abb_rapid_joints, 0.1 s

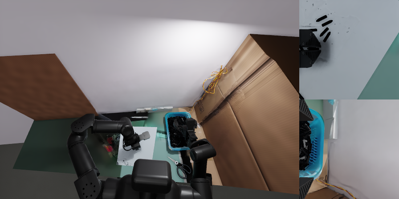R joints 2 -14 -8 -145 -32 83 -10, 484 -231 145, 79 13 -60, 17 -99 1, 108. L joints -90 40 -109 -118 122 65 43, 270 107 19, 0 1 -100, -91 -42 0, 5. Camera 71 12 1225, 46 2 -89, 7 -100 2
T_ROB_R: MoveAbsJ [2.1,-14.4,-8.3,-144.8,-32.5,83.1,-10.4], vmax, fine, tool0;
T_ROB_R: g_MoveTo 107.8;
T_ROB_L: MoveAbsJ [-90.0,39.6,-109.3,-118.0,121.7,65.3,42.6], vmax, fine, tool0;
T_ROB_L: g_MoveTo 4.9;

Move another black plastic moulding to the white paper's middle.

T_ROB_L: MoveAbsJ [-90.9,39.8,-109.1,-118.7,123.0,65.8,43.1], vmax, fine, tool0;
T_ROB_L: g_MoveTo 21.9;
